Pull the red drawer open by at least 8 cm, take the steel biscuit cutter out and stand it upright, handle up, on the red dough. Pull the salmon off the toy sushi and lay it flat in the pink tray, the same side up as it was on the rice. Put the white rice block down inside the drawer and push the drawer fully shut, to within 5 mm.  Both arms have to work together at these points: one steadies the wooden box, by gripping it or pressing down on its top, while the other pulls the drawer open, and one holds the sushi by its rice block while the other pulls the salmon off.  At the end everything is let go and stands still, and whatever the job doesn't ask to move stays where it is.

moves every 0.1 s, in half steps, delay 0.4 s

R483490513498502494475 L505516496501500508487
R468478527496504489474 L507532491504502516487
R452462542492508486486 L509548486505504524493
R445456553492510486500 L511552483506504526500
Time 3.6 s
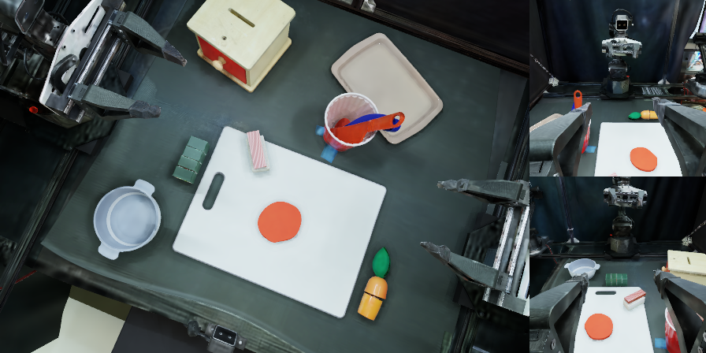C582 R549599255406499534534500594062 L475594291593492465464493407060

R445454553494510485500 L510552481504504526500
R445458558492510486500 L508548482503504525500
R444462560492510486500 L506546483504504526500
R445460562493510488500 L506546483504504526500
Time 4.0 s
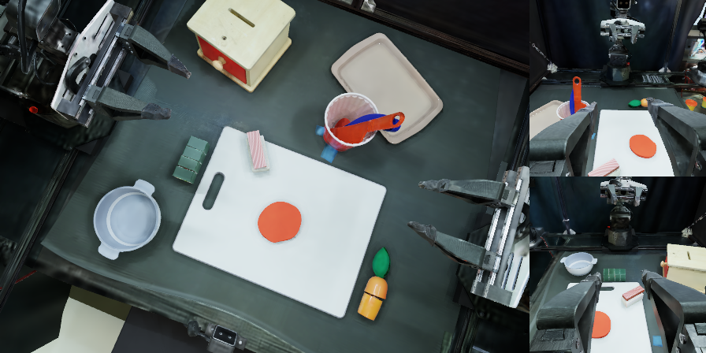C582 R543598259407509536536500593037 L476600291594502465465491407048

R463468544495506493500 L506526487500502517500
R464470546495506493500 L505524490500502517500
R457470555495508491500 L503530490500500522500
R449470567493510488500 L500542489501500525500
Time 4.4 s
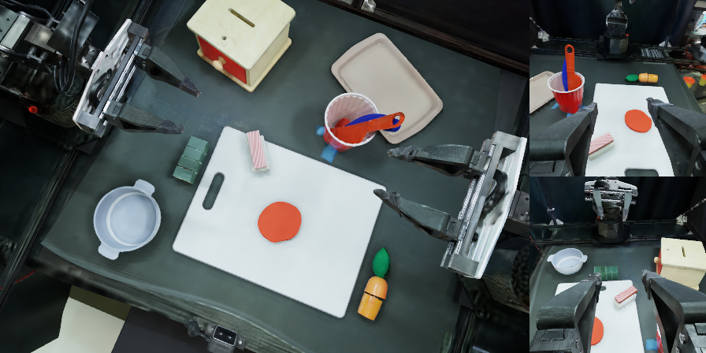C582 R532595268411522539540500591037 L477611289591520464466487407048

R467470547495508493500 L502524493499500515500
R470476550495508493500 L500524496500498517500
R463478559495508491500 L500528496499496520500
R456482570493510488500 L499538496501494525500
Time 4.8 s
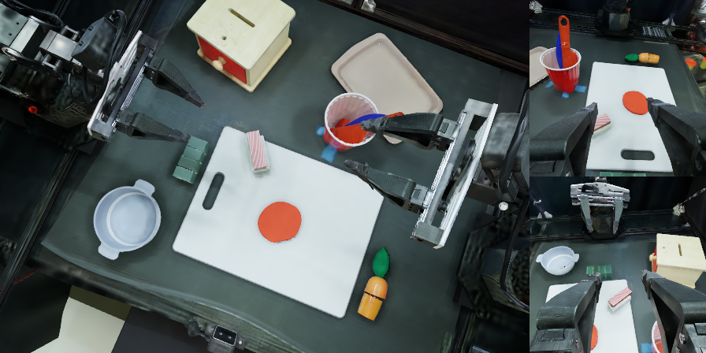C582 R524594276415532541543500590037 L477619288588533464468484407048

R472478549498508494500 L501520497503496514500
R474480551498508494500 L500520500505496513500
R468484562495508491500 L498526501505494518500
R464492574492510490500 L496536500504494522500
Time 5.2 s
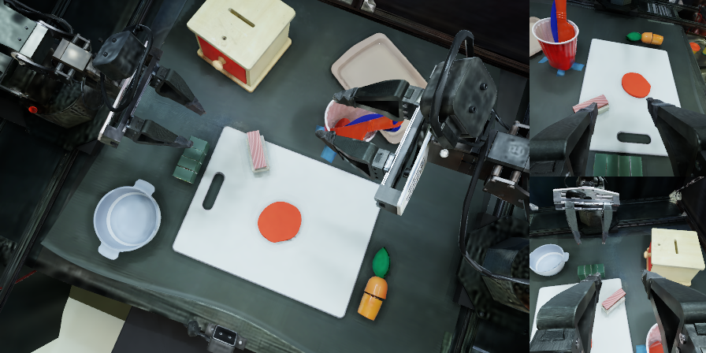C582 R517595284420542543547501588037 L476626288583544466473478406048

R478486554496508495500 L499518498503496514500
R481486552498506494500 L498516501502494512500
R477490562495508493500 L496522506502492516500
R474498572494510490500 L494530507503490520500
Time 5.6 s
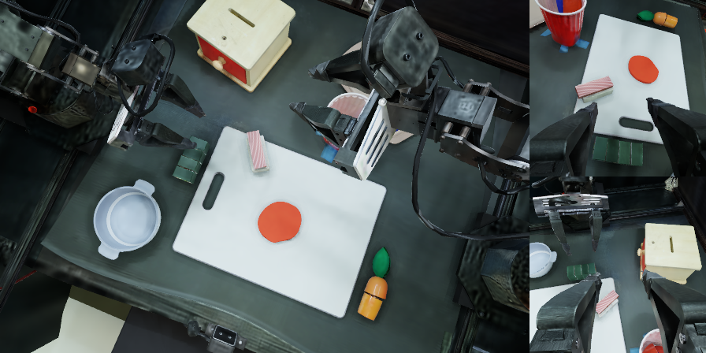C582 R510597293425551543550500586037 L475633289578555471481476405048

R484486553496508495500 L497516503502492512500
R487490550497508497500 L500514504502492512500
R487494561496508495500 L497518508505490513500
R485504572495510491500 L495524515505484518500
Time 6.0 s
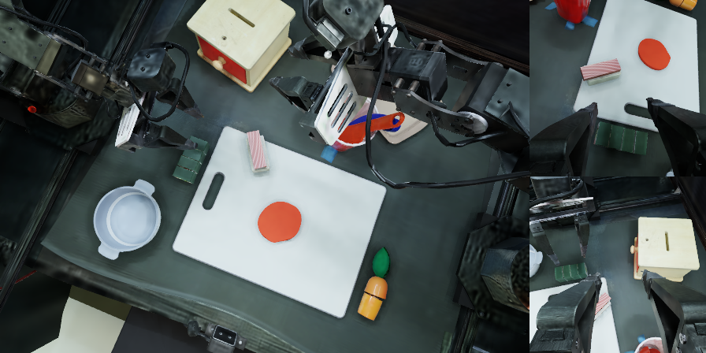C582 R505602302432559543554500584037 L474639291572565476489476404048

R493490554497508497500 L498512507504492511500
R496492551497508497500 L499510509504490509500
R494498558496508495500 L499512513504484511500
R494510567493510492500 L496518519506482515500
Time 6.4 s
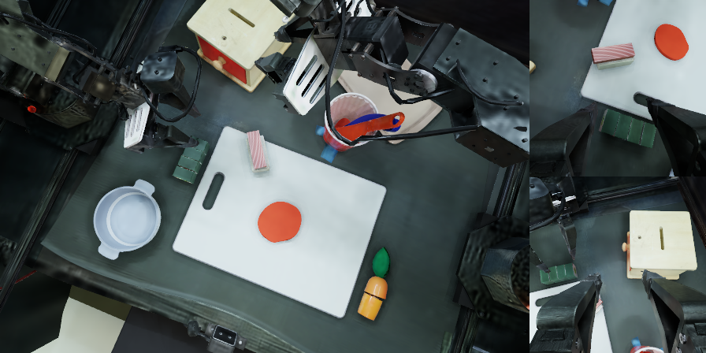C582 R501608311439567542557500582037 L472645293567572483500477403048

R500490549497508497500 L499510509505490509500
R505494547497508497500 L501506513505488507500
R505500552497508497500 L500508517507484506500
R505512562495510493500 L498510522508480510500
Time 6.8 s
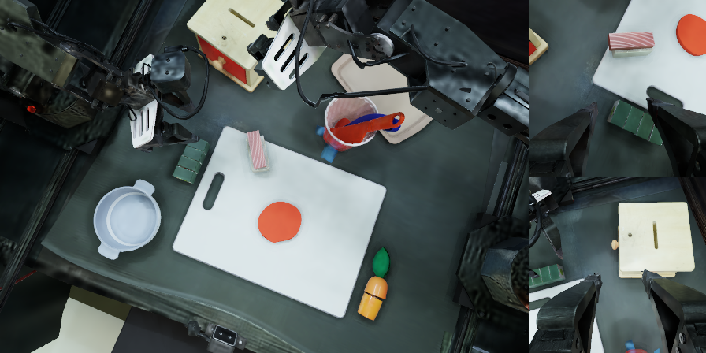C582 R499616320446574540559500580037 L471649296561579491512480403048

R508492548499508498500 L502504512507488506500
R511498545497508497500 L501504515506486504500
R512502547497508497500 L503504520508480503500
R514514553494510496500 L501504525510478505500
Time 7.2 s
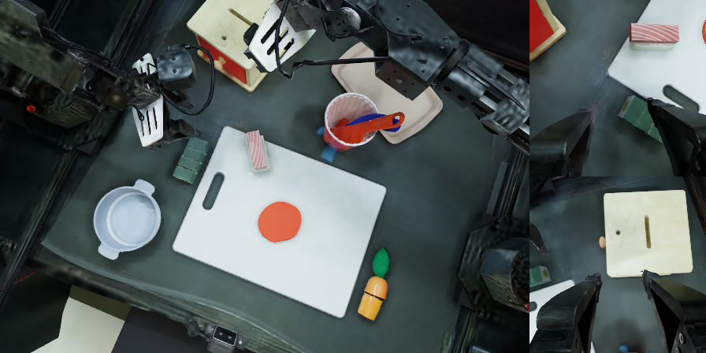C582 R498625327453580537562500578037 L470652300556583500523485404048

R518510551496510495500 L503502531512472504500
R519504549497510497500 L504502537515468501500
R513484534500508500500 L506498543518464497500
R507462523504504505500 L508494544519464495500
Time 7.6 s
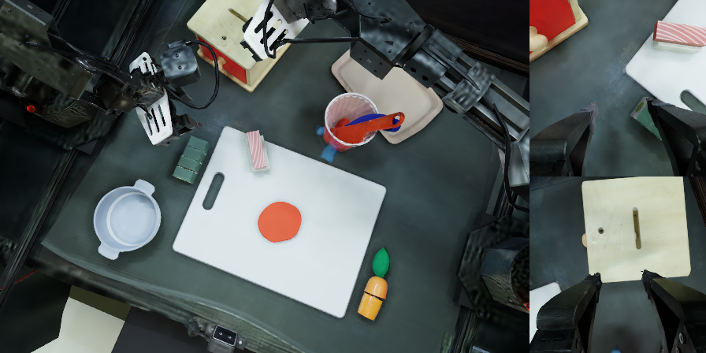C582 R499634334460585534565500576037 L469655304551585510536490407048

R503446514507502508500 L512490542518466491500
R502446512507502508500 L514486537517470487500
R503446514507502508500 L513486527513480491500
R502446512507502508500 L512484521513484489500
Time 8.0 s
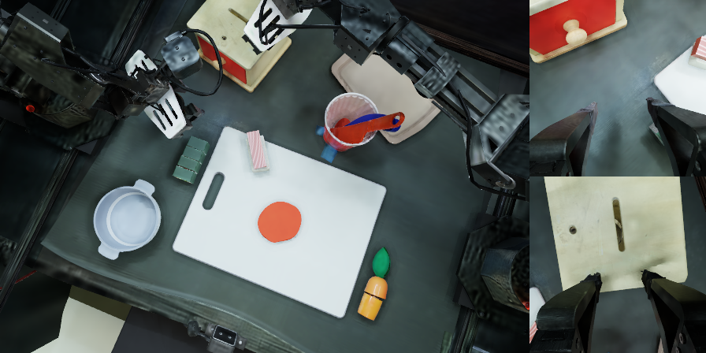C582 R501643339467589530568500574037 L468657312545585529556498417048

R504450511505502507500 L513484517510486488500
R505458507504502505500 L514484514511488489500
R500466504504502505500 L514484514509488490500
R498478501 L511486506505494492500
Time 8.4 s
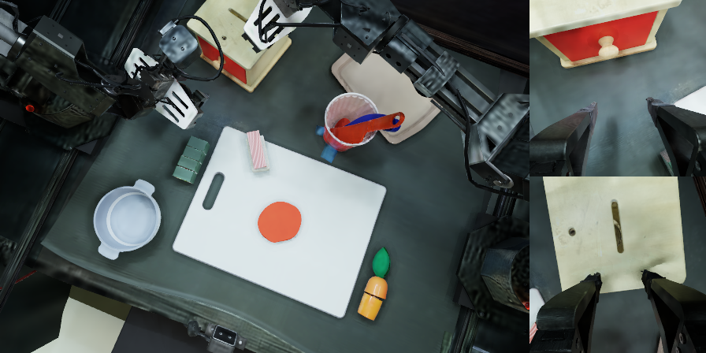C582 R501642340467589531568500573037 L469657319542580544570502429048

R500490500 L511486506505494492500
R500496500 L510486509507492491500
L511486511507490491500
L510486505505494492500
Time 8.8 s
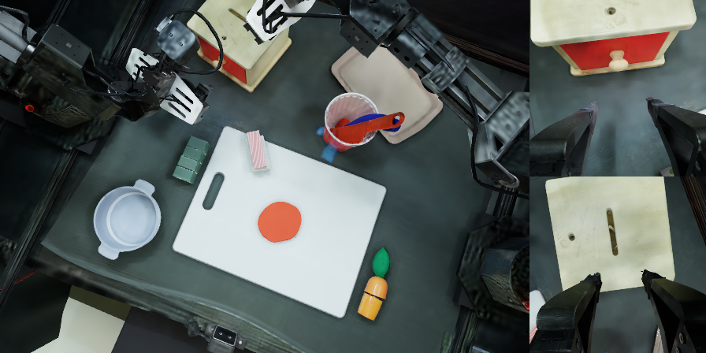C582 R502638341465588533569500573037 L471656322541575551576502436048

L509488501504500494500
L507490497
L507490495
L505490496
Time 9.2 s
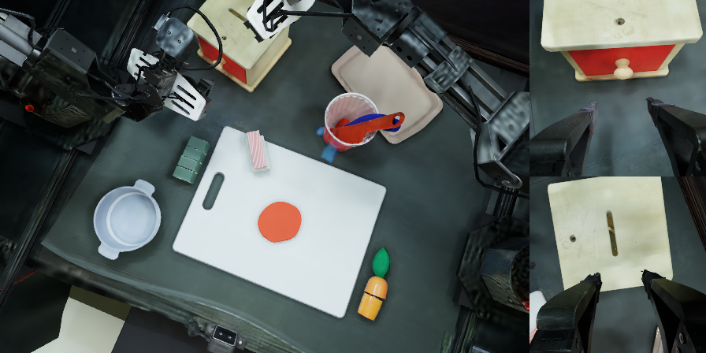C582 R501636341465587533569500572037 L471655324541572556580501440048

L505490496
L506492498
L504494499
L502496499
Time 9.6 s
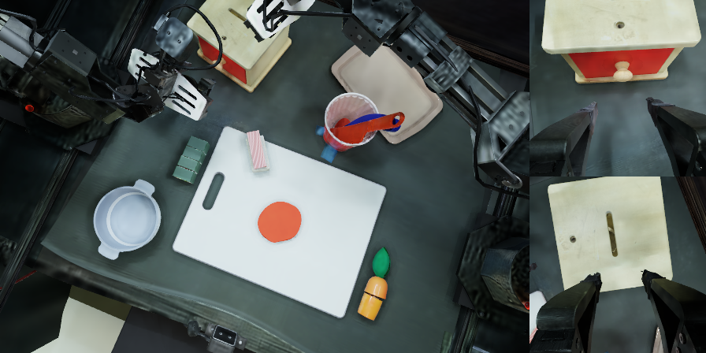C582 R501636341465587534569500572037 L472655324541571557580501440048

hold
hold
hold
hold
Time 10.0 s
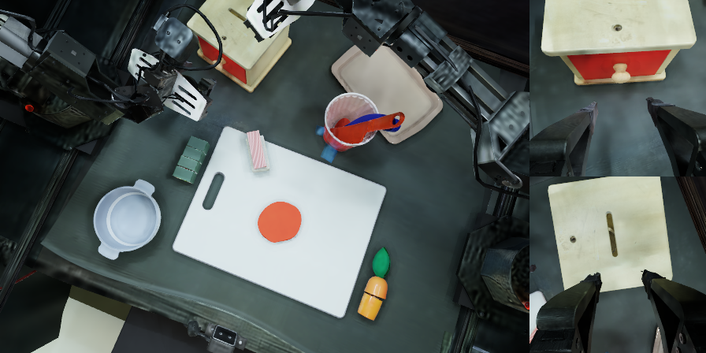C582 R501636341464587534569500572037 L472654324542570557580500440048

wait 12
R494514507 L509512513
R491532516 L517528528501498502500
R488542518 L524540540
R489554517 L523542543
R493548516 L517536534
R495542510 L511530528
R497538510 L509528524
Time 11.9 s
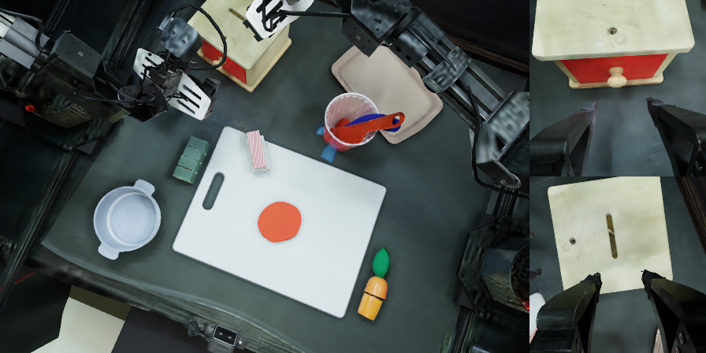C582 R501637342464587534569500572037 L475656325543570556580499440048

R498538507 L507524523
R502544506 L503520520
R503544503 L501514515
R503546501 L497510510
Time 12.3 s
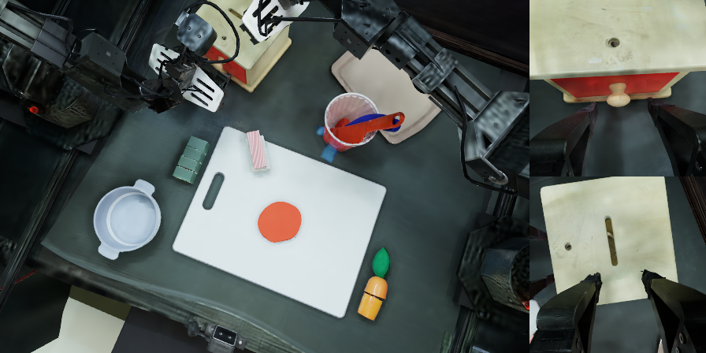C582 R499641344464587535569500572037 L479661330543570557580499440048

R505548502 L497506508
R505550502 L496504506
R503548501 L495504508
R504542500 L494504507
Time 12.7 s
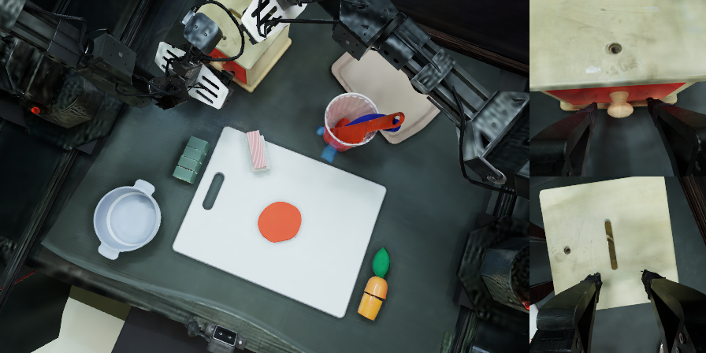C582 R499642344463586535569500572037 L480664332543570557580500440048

R505536502 L496504506
R504536500 L495504504
R504532500 L496502501
R505532502 L496502501
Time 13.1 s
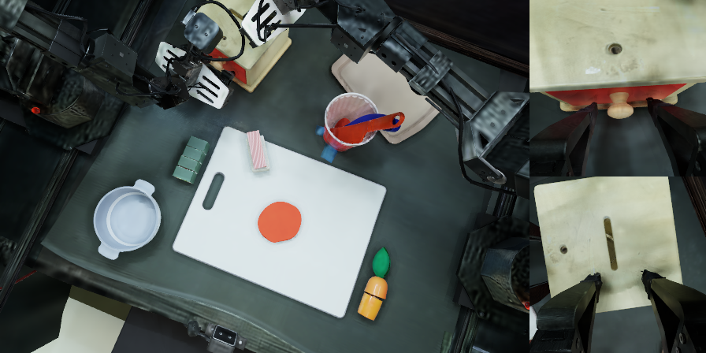C582 R499645344463586535569500572037 L480664333543570557580500440048

R503532501 L494504502
R503526501
R503518501
R503518501
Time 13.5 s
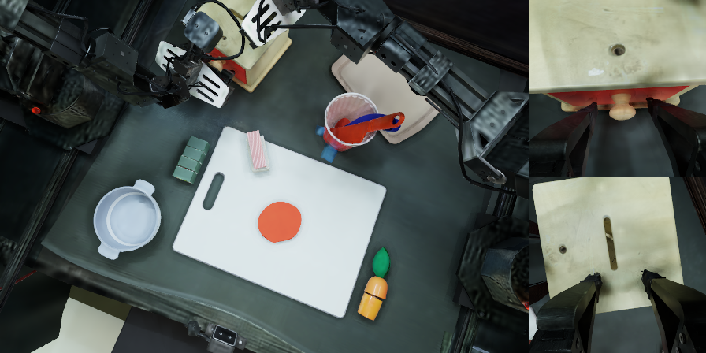C582 R499646344463586535569500572037 L480664333542571557580500440048

R503518501
R503518501 L500500500498500501460
R503518501 L502500499500500500460
R503518501 L502498499500500500466
R503518501 L500498500500500500480
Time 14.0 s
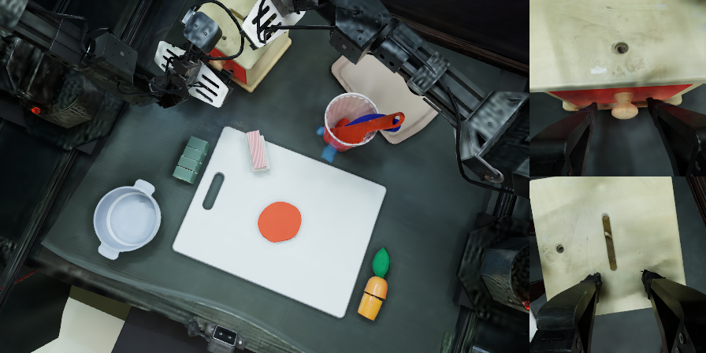C582 R499647344463587534569501572037 L479665333542571557580501440048

R502518499 L500498500500500500480
R503518501 L500498500500500500480
R503518501 L489498483
R502518499 L474500465
